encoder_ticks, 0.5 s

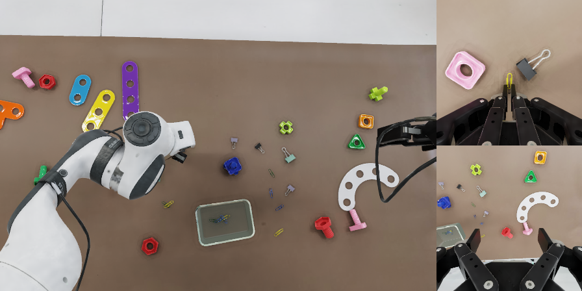R joints 4 -2 0 -96 0 93 10, 539 -356 346, -2 1 -100, -8 -100 -1, 88. L joints -25 23 -5 -111 3 133 1, 561 144 19, 0 0 -100, -48 -88 0, 7. Camera 451 16 883, 15 -3 -99, 1 -100 3
2097,2023,2044,960,2052,3103,2160,88,1769,2309,1990,787,2080,3566,2056,7

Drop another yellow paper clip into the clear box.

2097,2023,2044,960,2052,3103,2160,88,1698,2122,1939,718,2058,3446,1947,0
